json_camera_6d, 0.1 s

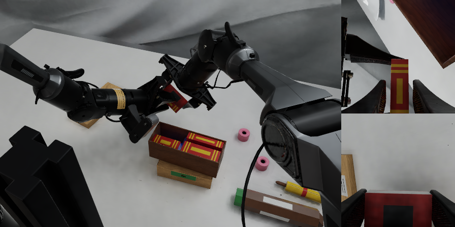R 17 -49 733, -33 35 88, 71 70 -2, 64. L -9 -28 709, 77 -3 64, -53 55 65, 27. Camera 616, 0 -70 -72
{"right": {"position": [0.017, -0.049, 0.733], "rotation": [0.621, -0.618, 0.483, 0.712, 0.702, -0.016], "gripper": 0.064}, "left": {"position": [-0.009, -0.028, 0.709], "rotation": [0.371, 0.837, -0.402, -0.525, 0.547, 0.652], "gripper": 0.027}}

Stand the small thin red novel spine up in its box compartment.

{"right": {"position": [0.017, -0.049, 0.733], "rotation": [0.620, -0.617, 0.484, 0.712, 0.702, -0.016], "gripper": 0.053}, "left": {"position": [-0.008, -0.028, 0.709], "rotation": [0.371, 0.837, -0.401, -0.526, 0.546, 0.653], "gripper": 0.007}}
